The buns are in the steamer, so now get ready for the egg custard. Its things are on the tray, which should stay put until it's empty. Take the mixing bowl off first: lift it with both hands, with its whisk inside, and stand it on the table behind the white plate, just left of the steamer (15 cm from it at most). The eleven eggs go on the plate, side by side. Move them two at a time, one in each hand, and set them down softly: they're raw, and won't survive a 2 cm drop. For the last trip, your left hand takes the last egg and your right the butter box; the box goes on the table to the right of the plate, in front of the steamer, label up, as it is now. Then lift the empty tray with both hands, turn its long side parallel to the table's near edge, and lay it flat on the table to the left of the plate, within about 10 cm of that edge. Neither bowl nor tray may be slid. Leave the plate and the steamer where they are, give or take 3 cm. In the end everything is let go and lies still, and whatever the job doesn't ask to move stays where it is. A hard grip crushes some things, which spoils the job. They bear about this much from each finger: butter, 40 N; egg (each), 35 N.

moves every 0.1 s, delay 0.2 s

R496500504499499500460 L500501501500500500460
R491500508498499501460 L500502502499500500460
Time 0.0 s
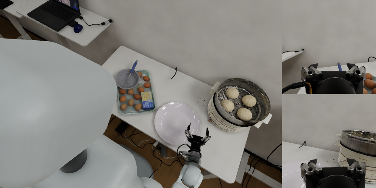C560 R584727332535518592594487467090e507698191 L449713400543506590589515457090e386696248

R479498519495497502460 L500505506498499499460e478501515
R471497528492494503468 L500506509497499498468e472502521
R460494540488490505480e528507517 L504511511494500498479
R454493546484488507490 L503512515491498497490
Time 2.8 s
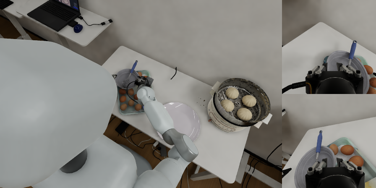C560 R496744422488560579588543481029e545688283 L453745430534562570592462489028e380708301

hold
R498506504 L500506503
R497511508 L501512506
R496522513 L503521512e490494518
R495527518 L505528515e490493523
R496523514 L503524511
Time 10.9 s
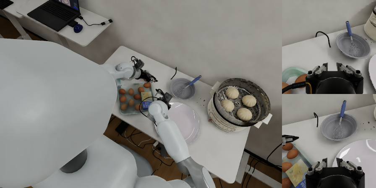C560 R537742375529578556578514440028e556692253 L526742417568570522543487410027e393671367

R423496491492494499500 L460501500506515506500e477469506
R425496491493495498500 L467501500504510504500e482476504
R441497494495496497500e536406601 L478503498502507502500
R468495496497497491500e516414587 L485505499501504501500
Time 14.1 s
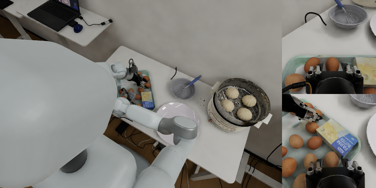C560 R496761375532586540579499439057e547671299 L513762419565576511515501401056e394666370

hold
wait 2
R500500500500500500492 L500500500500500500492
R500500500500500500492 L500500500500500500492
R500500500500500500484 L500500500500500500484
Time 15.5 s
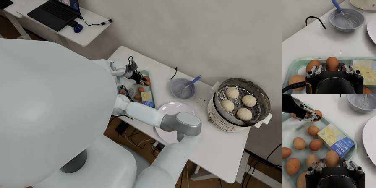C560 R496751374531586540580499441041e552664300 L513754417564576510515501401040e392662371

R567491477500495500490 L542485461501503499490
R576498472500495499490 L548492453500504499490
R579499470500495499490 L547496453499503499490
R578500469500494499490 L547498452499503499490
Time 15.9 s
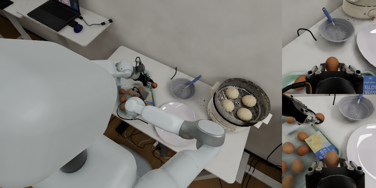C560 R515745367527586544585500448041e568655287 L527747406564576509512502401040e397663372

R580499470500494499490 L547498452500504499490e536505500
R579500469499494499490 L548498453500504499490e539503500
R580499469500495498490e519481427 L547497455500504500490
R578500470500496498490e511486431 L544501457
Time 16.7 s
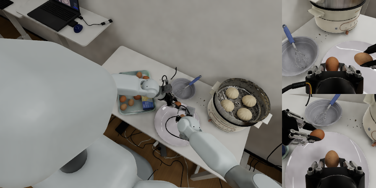C560 R568746347516585550595500469041e589639239 L564747368566575503504501400040e426671368

R516536490 L505531497
R503529495 L500525500
R499519497e498512503 L499516501
R499508500e498508499 L501505501e504495502
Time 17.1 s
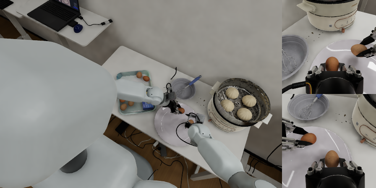C560 R580756342517586549595499469041e589640235 L569758363566575503503501400040e434672365

R499503500 Le503493503
hold
hold
hold
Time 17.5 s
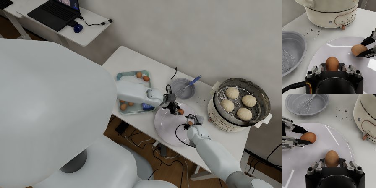C560 R580760342517586548595499469041e588643236 L569761363565576503503501400040e435672365

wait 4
R500500500500500499519 L500500500500500500518
R500500500500500499519 L500500500500500500518
R499495498500499500515 L497495500500500500514
R498489495 L494490500
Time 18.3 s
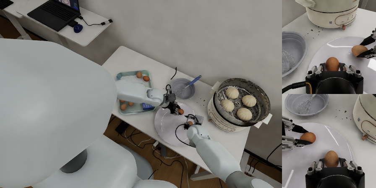C560 R580760342517586548595499468050e588642235 L569761363565576503503501400048e435671365

R496476491 L485477501e484483515
R493466489 L479468501e476477519
R480467495502501500500 L465468507501502500500
R470472500502501501500 L453473509500503500500
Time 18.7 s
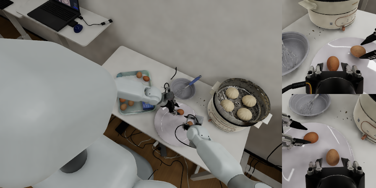C560 R578754339516586548595499470059e588640233 L565755364565576503504501400056e430668369

R450483507503500503500 L443485517500504500500
R440490514504501502500 L440493520500505499500
R428498516503500504500e496528528 L437499523500504500500
R424501518503499505500e493534531 L437500524500504501500
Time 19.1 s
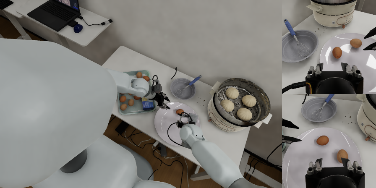C560 R565745340517584551594501467059e588640231 L545746370566575501500501400056e411659375

R425502518504500505500 L438499524500505500500
R423502517504500506500 L437500526500505500500
R423501517504500506500 L436501526500504501500
R424501517505500505500e477543537 L437500526500504501500
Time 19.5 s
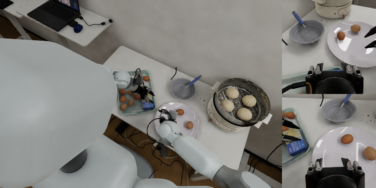C560 R538744347514582555593507465059e585652244 L519746380566575496493501400056e389650375

R423501518505500505500e471546536 L438500526500505500500
R422502516504501506500 L437501528501504500500e462492483
R424501517504500506500 L435502529501503501500e465495481
R424500518504500505500 L437502528500502501500
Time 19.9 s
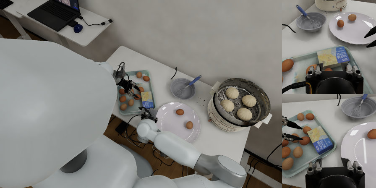C560 R511744355511579560592515463059e576667259 L494745390565575491485501401056e373643371

R428501517503500504500e452538533 L441502528500502500500
R428502517502499504500e449537529 L444503526
R442506515501500503500 L456508520500500501500
R455508514 L469512514
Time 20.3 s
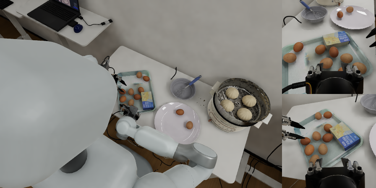C560 R484745362508576564590522463059e561680273 L470745401565575488480501402056e361640364

R475510511 L486513506e500509498
R488511507 L496514502e503510500
R497507504 L502508498
R499503500 L500503499
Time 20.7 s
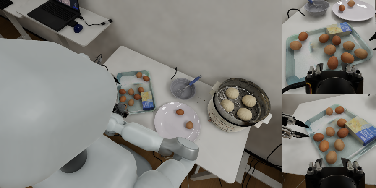C560 R469748367506576565590525463059e548687280 L460749406565575488480501402056e359641363

Re500503496
Re500503496
hold
hold
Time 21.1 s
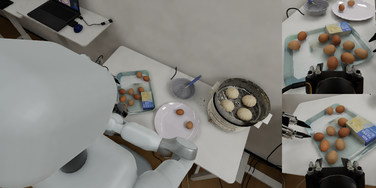C560 R469749368506576565590524463059e547688280 L460750406565575488480501402056e360642363

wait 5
R501507503 L503506498
R501513507 L506512497
R501523513 L513523495
R499530517 L516531494
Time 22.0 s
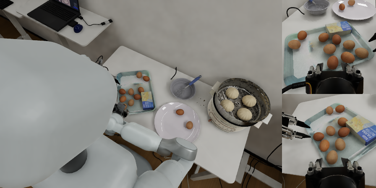C560 R469750369506576565590524463059e546688280 L461752406565575488481501402056e360643363

R500525512e490509497 L512526494
R500517507e492508495 L506517496
R498507503 L502508500
R498502502 L501503499
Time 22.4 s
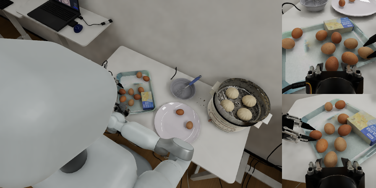C560 R470760374507576565590524463059e544690280 L466761404565575488480501402056e366648366

R497499502
R498500501
hold
hold
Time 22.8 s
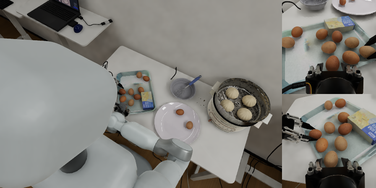C560 R470761375507576565590524463059e543691280 L466762404565575488480501402056e366648366

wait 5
R499500500501500501492 L501500499500501500492
R499499501501500501492 L501500500500501500492
R501500499500500500484 L500500501500500500484
R501500500500500500484 L499500501500500500484
R500493500500500500484 L500493500500500500484
R500486500500500500485 L500487500500500500484
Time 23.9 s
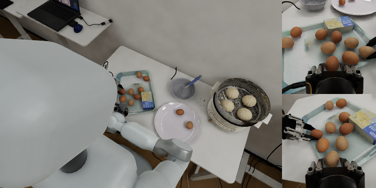C560 R469761375506575566590525463045e542691279 L467763404565575487480501402044e367648366

R503472501501500500492 L504473499500500500492
R508462501501500500492 L508462497500500500492
R524464499501499499492e521491490 L523463490501500499492
R538470498501498498490e530489481 L535470482501499499490
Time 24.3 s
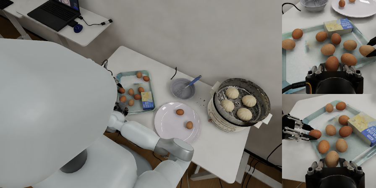C560 R470754374506576565590524463041e545690279 L466756403564576487480500402043e364646365

R560484493500498497490 L551482470500498498490
R572493490499497496490 L561490465500496498490e514518505
R582498489499497495490 L566495459499496499490e521526506
R582498489499496494490e543473453 L565497458499495499490
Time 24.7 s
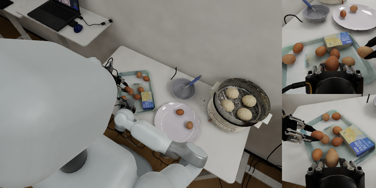C560 R485745372505576565592522467041e557685272 L481747397564576492485502401043e365644366

R582498489499496493490e536473452 L565497460499495499490
R581499488499496494490 L564498460499495499490
R581500486499495493490 L564497462499494499490
R584497488500496492490 L563498461499493499490
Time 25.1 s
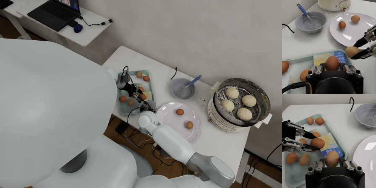C560 R514745367504577564596515475041e573673255 L507747382565576497494502400043e377655369

R584499488499496493490 L563498462500494499490
R583500487498496493490 L563499461499495499490
R584500487499497493490e510475468 L562500464499494499490
R581501487499497494490e507478471 L561502466499494499490
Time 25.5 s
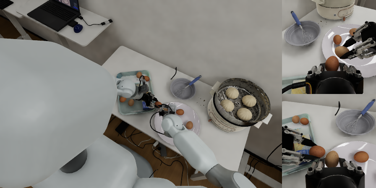C560 R543745363504577563598507484041e582660241 L533746367565576504504502400043e397667370

R569510488499499496490 L551511471499496500490e555511492
R558518490499500496490 L540520478e548503494
R534529493 L522530492501499501490
R518535496 L511536496
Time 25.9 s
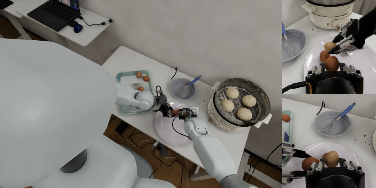C560 R570747358506578563599501489041e585653232 L556749354565575507511500401043e418676366

R503531498 L501531500
R497522498 L499521499e508496501
R497509501 L501508501e506493504
R497504500 L501502501
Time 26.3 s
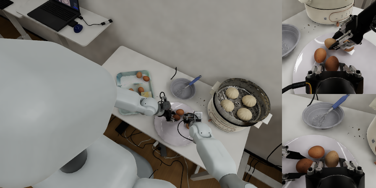C560 R578758357508578562599499488041e584655233 L560760352565576508512500401043e426678363

R498502500
R498502500
R498502499
R498502499
R499502499
R499502499
R499501499
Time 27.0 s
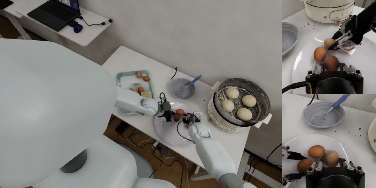C560 R578759357508578563599499489041e584656234 L560761352565576508512500401043e427677364

R499501499
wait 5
R499501499500499500517 L500500500500499500518
R499501499500499500517 L500500500500499500518
R501495497500500500513 L497495499500500500514
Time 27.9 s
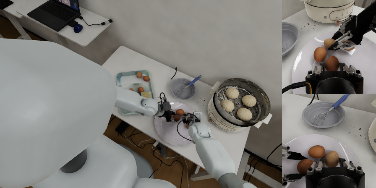C560 R577760357508578563599499489043e584656234 L560761352565576508512501401044e427677364

R503487498 L495490498e497488509
R501475493 L488478500e489481515
R501466490 L482468502
R494464496 L475468512
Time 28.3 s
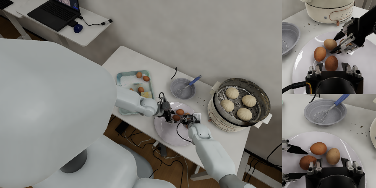C560 R576759354507579561599499490057e584655232 L559759352565576508513500401059e426674366

R487467502502499499500 L472471520
R470475517502496500500 L467481539500502499500e465467519
R461482526502495500500 L466488549500503499500e464464517
R449488538503492501500 L462495562502502501500
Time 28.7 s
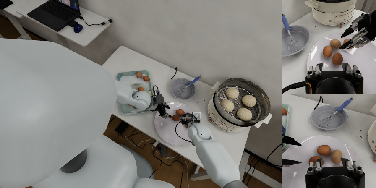C560 R571748352507579561600499491057e585651229 L548748358565576507511500401059e415666372

R443492543503490501500 L464498562501502500500
R443494545503490500500 L464500564501502500500
R442495545503489500500 L463501565501502501500
R442495545502488500500 L463500565501503501500
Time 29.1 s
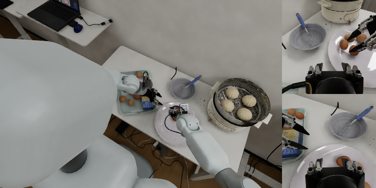C560 R552746364500578563600499501057e584656240 L534746379566575504506500400059e401654376

R442494544502488501500e489505553 L463500566501502500500
R442493545503489501500e486502554 L462501567502501500500
R443494544503490500500 L462502566502501501500
R443495544502491500500 L464502564501501501500e499503499
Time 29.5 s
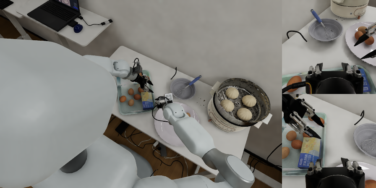C560 R530746380490577563599500516057e579661258 L520746403566575500500500400059e395648377

R443496542502491500500 L466502562e504508499
R453499538502494501500e476497547 L476506549500499500500
R462504532501496501500e478494541 L484509537
R480505522 L495511521
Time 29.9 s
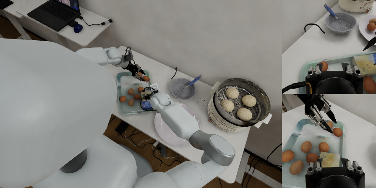C560 R509746395482576563596500528057e571663277 L506746426566575498497500400059e395648377

R489505515 L499514510
R498503508 L502509502
R499499504e499494505 L500504501
R499497503e501494504 L499501501
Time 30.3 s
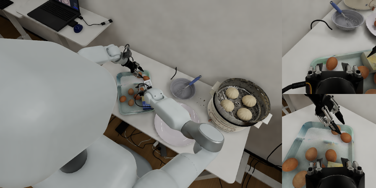C560 R502749402481576562595499530057e565663287 L505750433566575498497500400059e400650377

R501496504
R501495504
R502496504
R502497503
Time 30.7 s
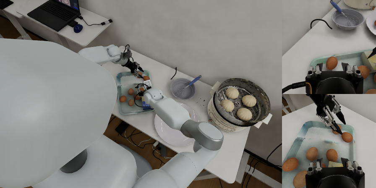C560 R501750402480576562595500531057e565662288 L505750434565576498497500400059e401651377

R501497502
R501498501
hold
hold
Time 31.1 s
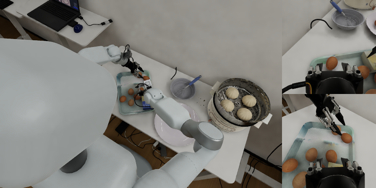C560 R501750403480576562595499530057e565662288 L505750434565576498497501400059e401651377

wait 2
R498506504500498500500 L503506500
R497512508500496500500 L506513500
R495524513500494499500 L512523499
R493531517500493499500 L516530500
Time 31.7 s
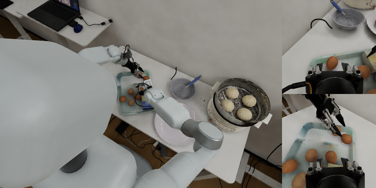C560 R501750404479575563595500532057e564662289 L505752434566575499497501400059e402652377

R493526512499496499500e482503518 L512525500
R494519506 L506516501
R494510502 L501506503
R498504500 L501502501
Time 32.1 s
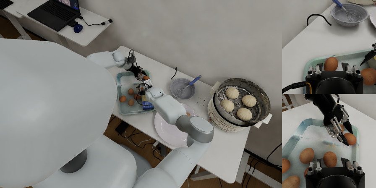C560 R500759409476575561592499538057e559663294 L511761433566576498497501400059e411658376

R498504498
R498503498
R498503498
R498503497 L501500499
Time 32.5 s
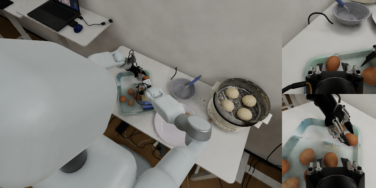C560 R500760410476575561592499538057e557663296 L511763434565576499497501400059e412659375

R498503498 L501500499
R499502499
hold
hold
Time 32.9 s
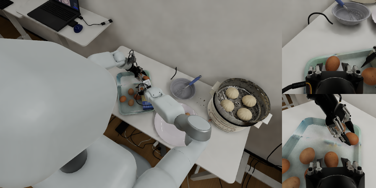C560 R499761410475575561592499538057e557663296 L511763434565576499497501400059e412659375

hold
R500500500500500500492 L500500500500500500492
R500500500500500500492 L500500500500500500492
R500500500500500500484 L500499500500500500484
R500500500500500500484 L500499500500500500484
R500495500500500500484 L500495500500500500484
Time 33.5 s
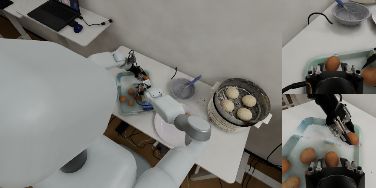C560 R499761410475576561592499538049e557663296 L511763434565576499497501400051e412659375

R500490500500500500485 L500491501500500500484
R502476499500500500492 L501478501501500500492
R505463500501501500492 L501468499501500500492
R514461494502503501492 L507465490501500499492
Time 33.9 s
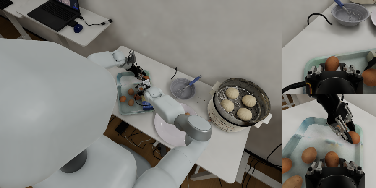C560 R498759409475576560592499539041e558662295 L511760433565576498497500400045e411657376

R521466485501505501490 L513469481
R536478469500509500490e533483468 L521477464499500499490
R545485461501512500490e535486459 L525483455500499499490
R552495452500515499490 L529490445500498499490e484509495
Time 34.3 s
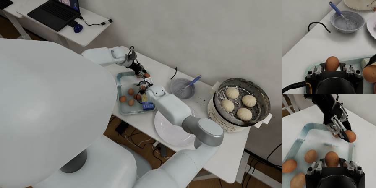C560 R503747404478576562594500534041e567657288 L513749429565576500499501400045e402651377

R553498450500517500490 L531494441499497499490e490516494
R549500448500519501490 L532497438499497498490
R551500448500520501490 L530497439499497499490
R549500448499520501490 L530498438499497499490
